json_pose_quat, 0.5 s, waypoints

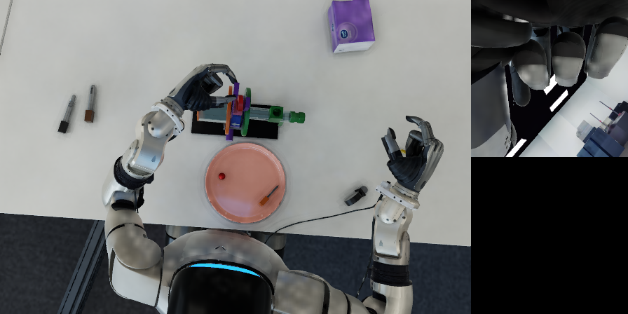R 302 -279 269, 80 57 -20, -57 63 -53, 27, tips -12 -77 125, -13 -117 124, -1 -82 78, 13 -84 74, 29 -88 66. L 334 20 246, 6 -100 -8, 100 6 0, 20, tips 21 74 132, 19 107 131, 20 80 83, 32 82 74, 44 86 63. Camera 132 -11 899, 12 2 -99, 13 -99 0
{"right": {"position": [0.302, -0.279, 0.269], "rotation": [0.633, -0.432, 0.643, 0.015], "gripper": 0.027, "thumb": [-0.012, -0.077, 0.125], "index": [-0.013, -0.117, 0.124], "middle": [-0.001, -0.082, 0.078], "ring": [0.013, -0.084, 0.074], "little": [0.029, -0.088, 0.066]}, "left": {"position": [0.334, 0.020, 0.246], "rotation": [0.493, 0.506, 0.534, -0.465], "gripper": 0.020, "thumb": [0.021, 0.074, 0.132], "index": [0.019, 0.107, 0.131], "middle": [0.020, 0.080, 0.083], "ring": [0.032, 0.082, 0.074], "little": [0.044, 0.086, 0.063]}}

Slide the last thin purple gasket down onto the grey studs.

{"right": {"gripper": 0.031, "thumb": [-0.012, -0.078, 0.124], "index": [-0.013, -0.116, 0.124], "ring": [0.013, -0.084, 0.073]}, "left": {"position": [0.333, 0.022, 0.232], "rotation": [0.493, 0.506, 0.533, -0.465], "gripper": 0.000, "middle": [0.020, 0.080, 0.082]}}
